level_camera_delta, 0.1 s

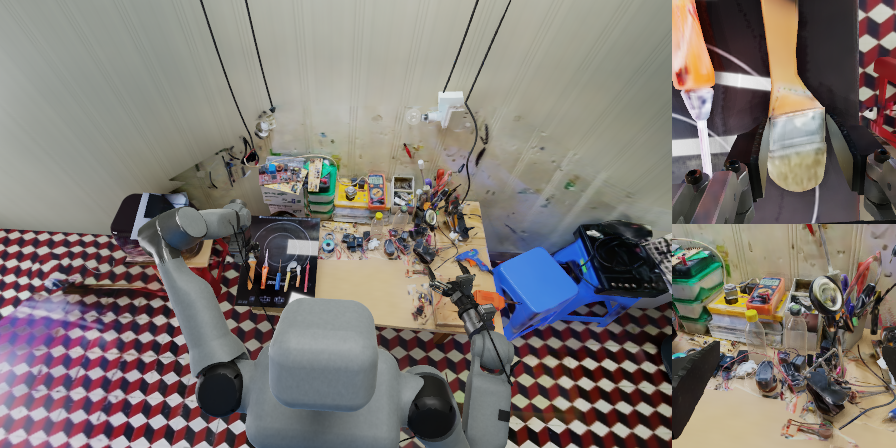R 345 1012 486, -19 27 94, 98 4 19, 100. L -329 1247 621, 0 100 3, -100 0 7, 37. Camera 1337, 0 85 53, 100 0 0

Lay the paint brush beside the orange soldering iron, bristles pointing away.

L501499501500500500513
